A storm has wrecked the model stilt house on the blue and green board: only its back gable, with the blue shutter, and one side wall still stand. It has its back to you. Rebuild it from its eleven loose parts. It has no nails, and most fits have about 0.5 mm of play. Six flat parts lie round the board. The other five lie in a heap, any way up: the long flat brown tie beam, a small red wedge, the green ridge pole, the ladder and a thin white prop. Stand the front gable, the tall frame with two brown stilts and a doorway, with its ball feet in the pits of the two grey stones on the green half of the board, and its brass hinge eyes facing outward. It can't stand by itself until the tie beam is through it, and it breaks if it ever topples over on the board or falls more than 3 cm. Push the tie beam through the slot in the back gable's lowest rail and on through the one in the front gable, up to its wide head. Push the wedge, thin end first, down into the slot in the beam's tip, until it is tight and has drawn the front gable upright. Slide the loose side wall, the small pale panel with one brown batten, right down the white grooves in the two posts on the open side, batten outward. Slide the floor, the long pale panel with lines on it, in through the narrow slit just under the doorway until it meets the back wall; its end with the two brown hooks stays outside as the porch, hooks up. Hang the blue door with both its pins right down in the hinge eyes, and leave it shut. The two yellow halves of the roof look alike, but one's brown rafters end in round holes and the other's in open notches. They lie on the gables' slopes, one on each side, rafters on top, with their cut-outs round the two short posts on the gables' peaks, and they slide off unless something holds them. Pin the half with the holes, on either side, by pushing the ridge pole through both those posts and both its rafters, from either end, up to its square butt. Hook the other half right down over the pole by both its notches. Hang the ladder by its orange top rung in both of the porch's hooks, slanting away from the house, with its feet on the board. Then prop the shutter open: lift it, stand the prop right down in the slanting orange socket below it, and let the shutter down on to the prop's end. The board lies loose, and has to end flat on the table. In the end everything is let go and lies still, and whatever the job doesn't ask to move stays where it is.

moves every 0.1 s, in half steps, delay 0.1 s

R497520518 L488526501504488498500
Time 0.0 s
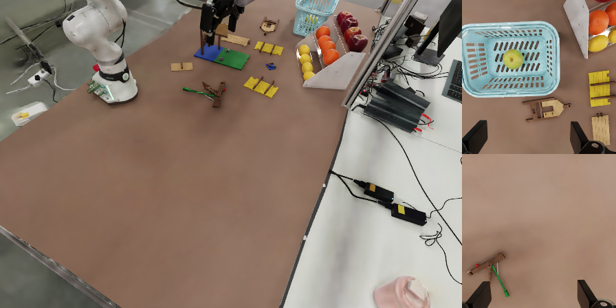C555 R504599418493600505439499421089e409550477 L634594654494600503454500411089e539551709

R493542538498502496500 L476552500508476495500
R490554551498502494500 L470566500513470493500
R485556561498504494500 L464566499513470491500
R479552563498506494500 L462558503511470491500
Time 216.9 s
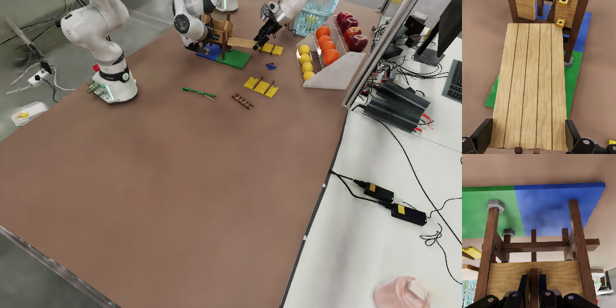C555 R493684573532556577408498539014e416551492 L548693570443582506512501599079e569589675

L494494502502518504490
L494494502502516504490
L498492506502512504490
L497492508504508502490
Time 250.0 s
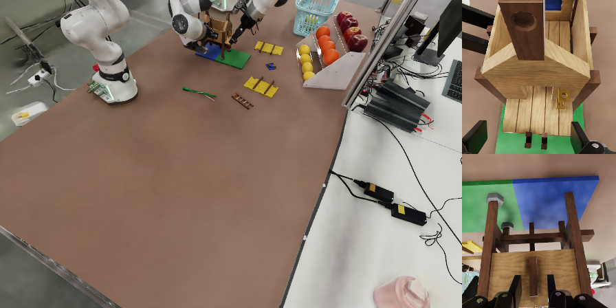C555 R491680571531553579408496539030e406549499 L519688573449584516536504593089e560583672

R493494463492500499500 L503478516504506498500
R496498472 L501484518504506500500
R498500476 L499486518504506500500
R497502480 L501486518504506500500
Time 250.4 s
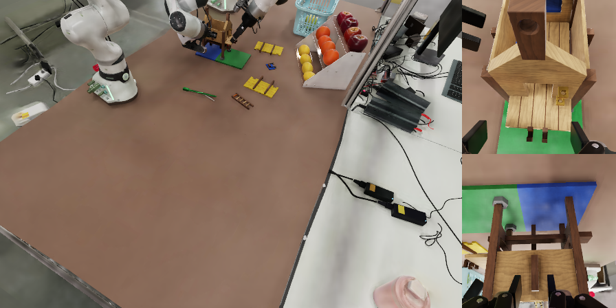C555 R490678568532555577408498539030e399549505 L519686573449584517536503593089e560582673

R499502482 L501488514
R501500486 L503490510
R503500490 L502494506
R502498496 L502498502
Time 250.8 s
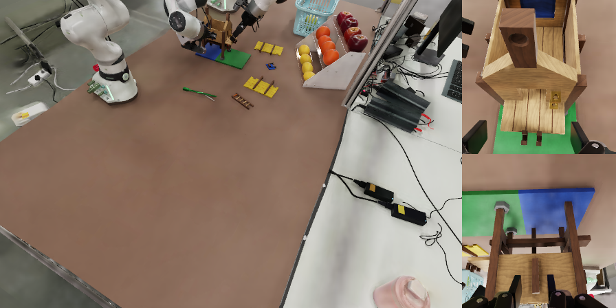C555 R489679566531556576408498539030e397549506 L519685575449584519537502593089e560581673

hold
hold
hold
hold
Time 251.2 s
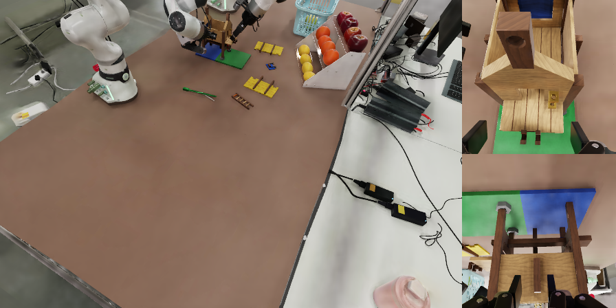C555 R489678565531556576408498539030e396549506 L520684575449584519538502592089e560581674

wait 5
R501486492498496494500 L512488497500494496500
R499472482497492490500 L527474494502488494500
R500470476490484477500 L539474493505474486500
R498474476484478469500 L545476491505460480500
R497480482481472462500 L545484493506452474460
